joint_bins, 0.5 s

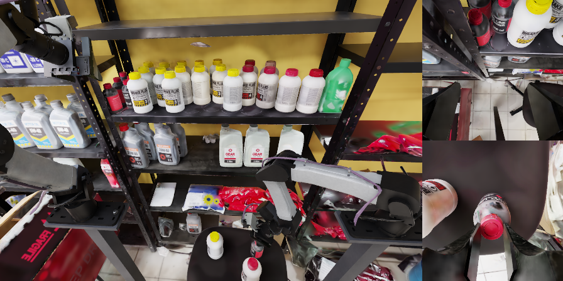R joints 54 194 73 61 -13 -21, 154 -144 -526, 11 53 -84, 98 -20 0, 28. L joints 17 57 74 -50 15 8, 274 442 194, 85 -1 -53, 0 -100 2, 87. Camera -293 4 375, 80 8 -59, 7 -100 -4

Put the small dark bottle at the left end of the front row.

129 91 89 131 128 129 0 92 114 101 150 112 116 255
